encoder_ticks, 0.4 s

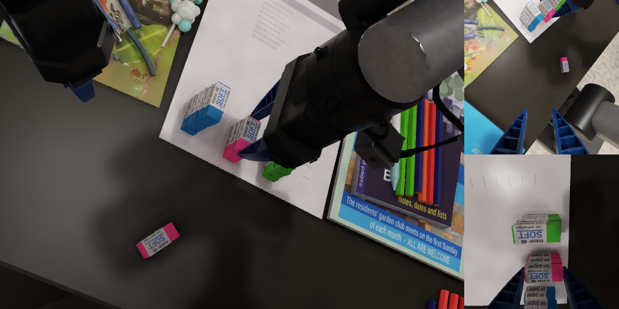R joints -66 -20 56 -64 -56 85 55, 412 -29 43, 1 0 -100, -100 4 -1, 43. L joints -20 70 -16 -115 98 71 99, 308 192 175, 6 -56 -83, -65 -65 39, 28. Camera 34 275 708, 43 -36 -83, 25 -83 49
1300,1820,2688,1324,1412,3019,2675,43,1826,2849,1862,739,3160,2859,3174,28

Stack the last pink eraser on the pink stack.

1301,1821,2689,1322,1414,3019,2678,54,1826,2849,1862,739,3160,2859,3174,28
